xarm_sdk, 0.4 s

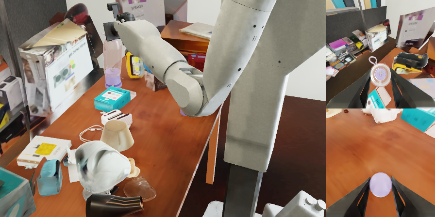R 279 -60 18, 51 50 -70, 70 -72 0, 50. L 623 -106 270, 66 -60 -46, -67 -74 0, 44. Camera -117 1103 792, 33 -78 -53, -92 -39 0
right.set_servo_cartesian([279.0, -60.1, 17.8, -179.8, -45.2, 44.2])
right.set_gripper_position(473)
left.set_servo_cartesian([623.2, -106.1, 270.5, 180.0, -62.6, -42.2])
left.set_gripper_position(420)

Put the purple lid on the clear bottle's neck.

right.set_servo_cartesian([279.1, -60.3, 17.8, -179.8, -45.2, 44.1])
right.set_gripper_position(94)
left.set_servo_cartesian([633.9, -117.4, 268.7, 179.7, -59.1, -42.1])
left.set_gripper_position(0)
